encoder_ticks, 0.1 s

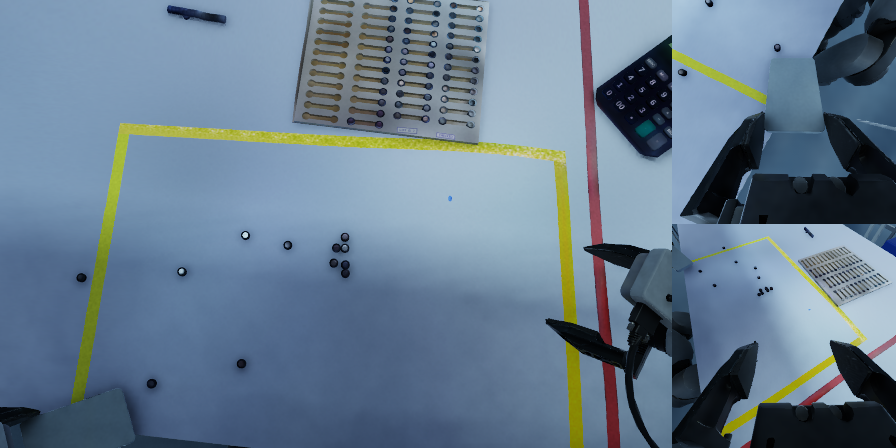R joints -14 -96 43 3 67 -18 48, 243 -230 131, 39 68 -62, 86 -51 -1, 79. L joints 42 54 40 6 -11 -21 -82, 73 316 58, 21 -50 -84, -91 -41 2, 62. Camera 159 2 691, 25 1 -97, 3 -100 -1
1886,956,2543,2082,2815,1841,2595,79,2525,2662,2508,2119,1927,1807,1113,62

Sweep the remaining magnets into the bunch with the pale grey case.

1886,956,2543,2082,2815,1841,2595,80,2527,2663,2520,2121,1925,1802,1116,21
